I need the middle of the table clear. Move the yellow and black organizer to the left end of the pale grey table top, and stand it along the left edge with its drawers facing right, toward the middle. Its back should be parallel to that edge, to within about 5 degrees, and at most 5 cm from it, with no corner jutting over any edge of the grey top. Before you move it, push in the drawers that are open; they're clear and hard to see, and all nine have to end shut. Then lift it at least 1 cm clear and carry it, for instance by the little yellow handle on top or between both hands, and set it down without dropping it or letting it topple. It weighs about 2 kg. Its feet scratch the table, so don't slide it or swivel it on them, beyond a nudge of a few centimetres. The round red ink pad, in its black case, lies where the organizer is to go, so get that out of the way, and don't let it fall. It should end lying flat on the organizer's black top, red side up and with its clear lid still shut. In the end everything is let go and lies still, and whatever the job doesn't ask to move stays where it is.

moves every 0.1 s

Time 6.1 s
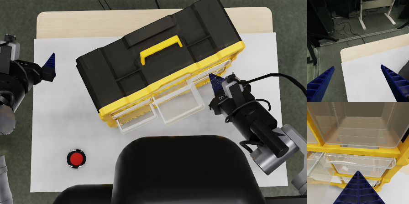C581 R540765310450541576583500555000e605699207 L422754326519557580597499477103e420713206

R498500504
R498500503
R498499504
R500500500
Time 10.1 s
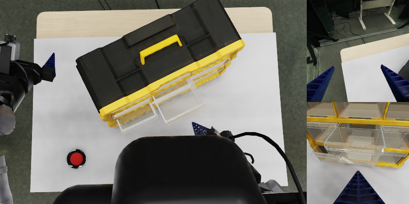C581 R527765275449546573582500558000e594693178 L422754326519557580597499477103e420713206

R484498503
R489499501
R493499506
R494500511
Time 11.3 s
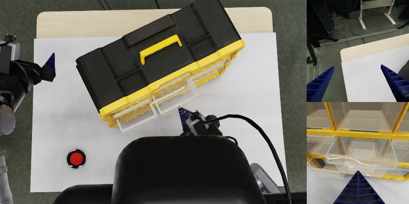C581 R518765286449544574583500556000e588703184 L422754326519557580597499477103e420713206

R496500510
R496500510501500501500
R496500507
R497500506
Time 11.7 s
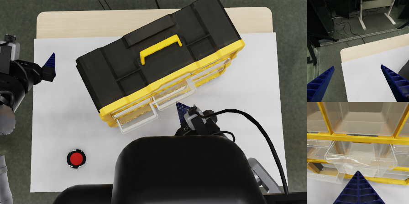C581 R517765290449543575583500556000e587705187 L422754326519557580597499477103e420713206

R497500506
R497500507
R497500506
R497500505501501500500
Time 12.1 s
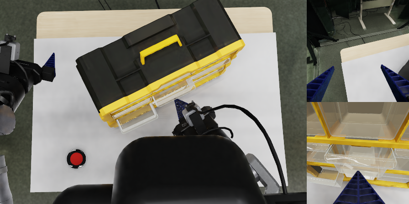C581 R516765292449542575583500556000e586706189 L422754326519557580597499477103e420713206

R497500504
R498500504
R499500505
R499500506
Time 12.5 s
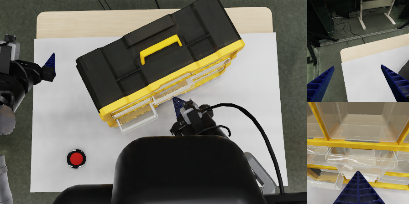C581 R515765294450542575583500556000e584707189 L422754326519557580597499477103e420713206

R499500505
R499500505
R498500505501500501500
R498500505
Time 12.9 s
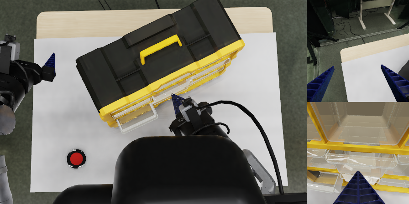C581 R514765295449541576583500556000e584708191 L422754326519557580597499477103e420713206

R498500505
R499500504
R500500502
hold
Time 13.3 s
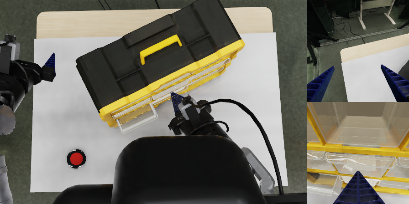C581 R513765296449541576583500556000e583709192 L422754326519557580597499477103e420713206

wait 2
R499500503
R498500504
R498500505
R499500503
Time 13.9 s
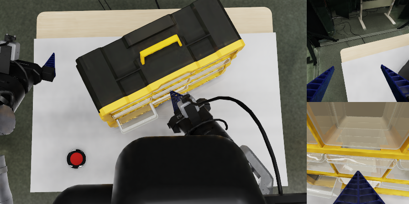C581 R513765298449541576583500556000e583709193 L422754326519557580597499477103e420713206

R499500503
R500500500
R500500500
hold
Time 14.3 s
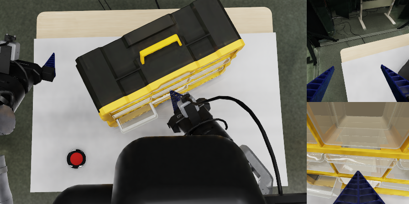C581 R513765298449541576583500556000e583709193 L422754326519557580597499477103e420713206

hold
R507494495
R514488489
R527479482500500499514
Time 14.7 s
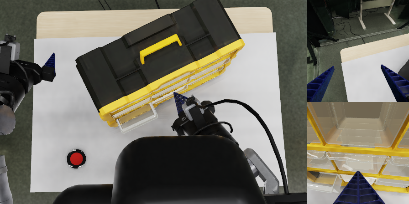C581 R517762295449541576583500556002e587706190 L422754326519557580597499477103e420713206

R534472478500500500506
R539470484500500500507
R541469492
R543468501501500499517
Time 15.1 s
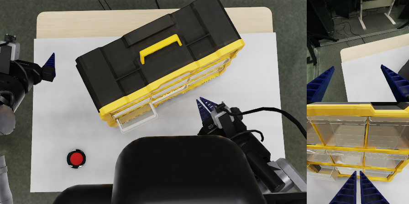C581 R533750290449541576583501555012e602692185 L422754326519557580597499477103e420713206

R543469505500500499514
R542469508500500499520
R542470508501499499514
R543471508501499499521
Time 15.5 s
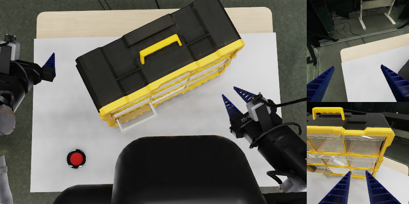C581 R551737293449541576583501555038e616674189 L422754326519557580597499477103e420713206

R544472508500500499515
R543471507500500499521
R543471507501499499514
R526484504500499499508
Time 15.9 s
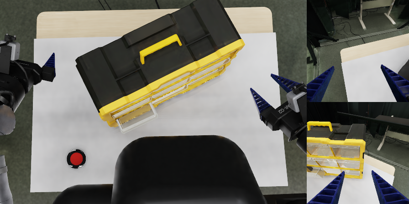C581 R567726296449541576583500556061e624654194 L422754326519557580597499477103e420713206

R509497501
hold
hold
hold
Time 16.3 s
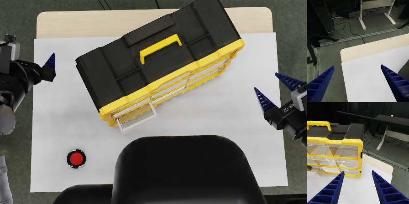C581 R568726296449541575583500556062e624651195 L422754326519557580597499477103e421713206

L506502490500500500477
L513503481500501500477
L519506473500501500464
L520505471501501500476
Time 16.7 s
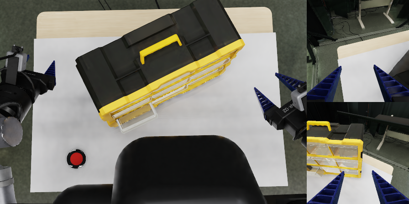C581 R568726296449541575583500556062e624651195 L427755318520557580597500476066e424713199

L521506469501501499487e507492466
L513504480e498492478
L514505479500501500476
L518504474500501500476
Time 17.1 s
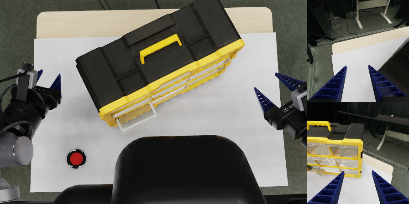C581 R568726296449541575583500556062e624651195 L433757309521556580597499475043e426710188

L521507468500501500487
L513503480e499489480
L514504480500501500477e496488481
L518504474500502500477
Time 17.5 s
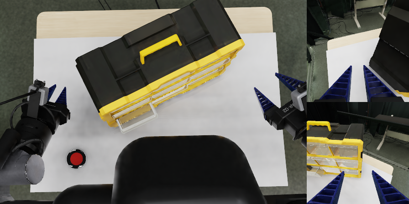C581 R568726296449541575583500556062e624651195 L440759299522555581597500474021e428706179

L522507468500501499486
L513503480
L514504480500501500487
L517503475501501500487e501483480
